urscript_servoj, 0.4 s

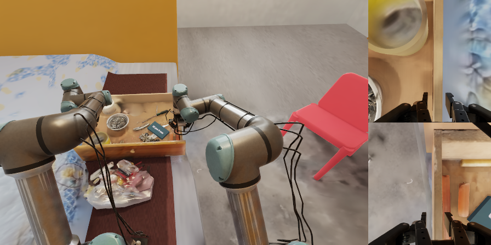R joints 113 -45 72 -116 -90 16, 639 106 441, 0 0 -100, -11 99 0, 34. L joints 107 -48 76 -118 -90 11, 656 648 442, 0 0 -100, -11 99 0, 34. Camera -52 65 1327, 65 2 -76, 4 -100 1
servoj([1.9669, -0.7937, 1.2514, -2.0242, -1.5747, 0.2872]) # right
rq_move(155) # right
servoj([1.8727, -0.8416, 1.3297, -2.0605, -1.5707, 0.1921]) # left
rq_move(157) # left

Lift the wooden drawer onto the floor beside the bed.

servoj([1.9669, -0.7916, 1.2551, -2.0276, -1.5744, 0.2870]) # right
rq_move(157) # right
servoj([1.8717, -0.8421, 1.3330, -2.0625, -1.5710, 0.1919]) # left
